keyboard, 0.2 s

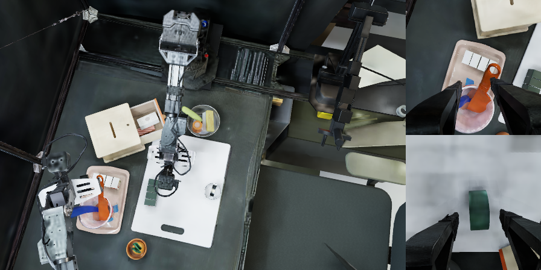R -89 1242 231, -1 100 0, -99 -1 14, 43. L -336 1024 126, -9 89 46, 97 -2 22, 29. Camera 1286, 1 97 25, 100 -1 0

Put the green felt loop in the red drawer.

R> x1
